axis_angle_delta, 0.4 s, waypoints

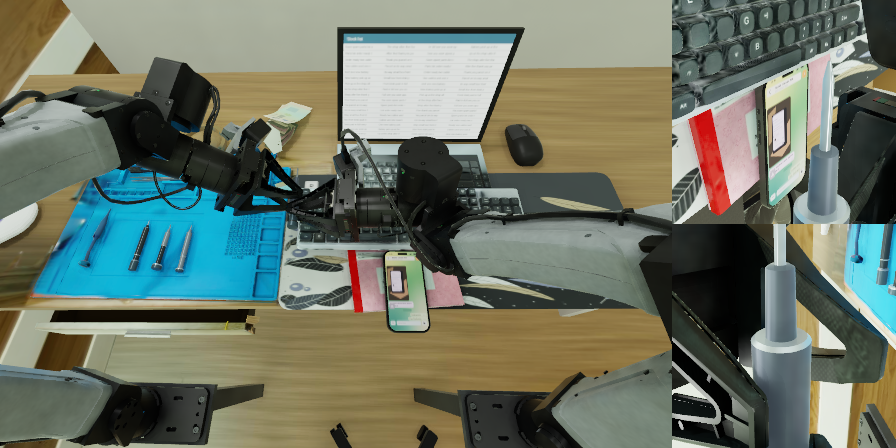R 273 60 165, 2 99 -12, 0 -12 -99, 13. L 298 80 160, -1 -80 -60, 2 -60 80, 43. Camera 56 -5 551, 45 2 -89, 2 -100 -1

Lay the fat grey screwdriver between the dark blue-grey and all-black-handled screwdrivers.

right position: 0.0 0.0 0.1; rotation: -0.29 -0.70 0.65 0.3; gripper: 0.0
left position: 0.2 -0.8 0.8; rotation: -0.77 -0.63 -0.09 2.5; gripper: 4.4
